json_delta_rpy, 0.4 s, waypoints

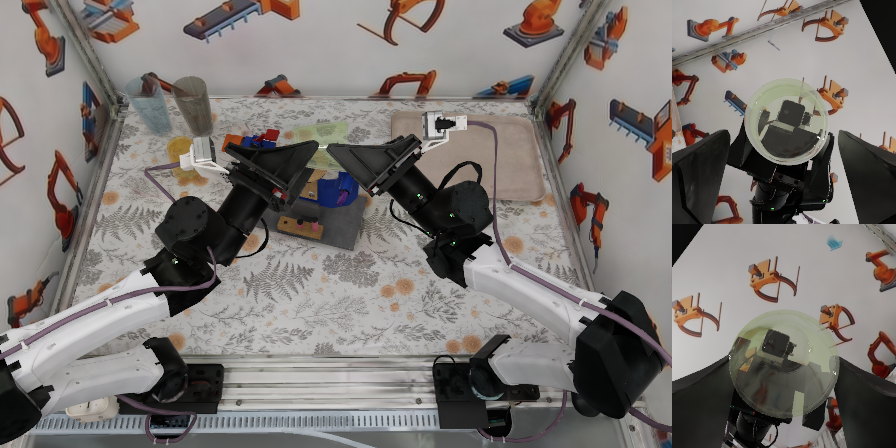R 260 -12 415, 55 71 45, 63 0 -77, 74. L 249 37 408, 82 -51 26, -33 -4 94, 87. Camera -172 7 954, 49 -2 -87, -1 -100 2

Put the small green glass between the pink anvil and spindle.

{"right": {"position": {"x": -0.1, "y": 0.1, "z": 0.0}, "rotation": {"roll": 0.0, "pitch": 0.0, "yaw": 0.1}, "grip": 0.34}, "left": {"position": {"x": -0.5, "y": 0.5, "z": 3.1}, "rotation": {"roll": -0.5, "pitch": -0.3, "yaw": -0.2}, "grip": 0.87}}
